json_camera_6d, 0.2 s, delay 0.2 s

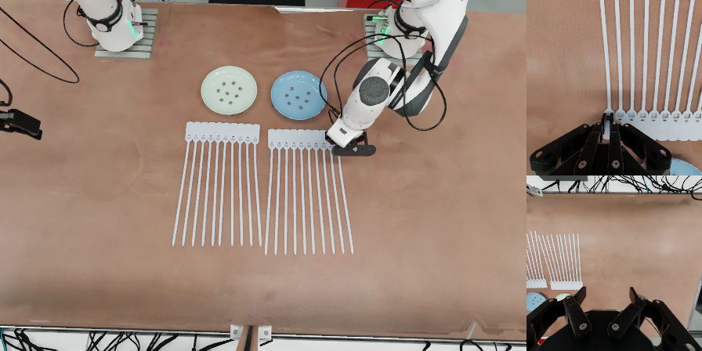R -505 -84 667, -1 23 97, -100 -5 0, 89. L 259 -104 1089, 0 29 96, -100 -1 0, 12. Camera 1022, 1 -31 -95
{"right": {"position": [-0.505, -0.084, 0.667], "rotation": [-0.053, 0.973, -0.227, -0.999, -0.054, -0.001], "gripper": 0.089}, "left": {"position": [0.259, -0.104, 1.089], "rotation": [-0.007, 0.958, -0.287, -1.000, -0.008, 0.000], "gripper": 0.012}}

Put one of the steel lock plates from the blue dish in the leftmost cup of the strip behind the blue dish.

{"right": {"position": [-0.505, -0.084, 0.667], "rotation": [-0.053, 0.973, -0.227, -0.999, -0.054, -0.001], "gripper": 0.089}, "left": {"position": [0.258, -0.099, 1.093], "rotation": [-0.007, 0.955, -0.295, -1.000, -0.009, -0.005], "gripper": 0.012}}
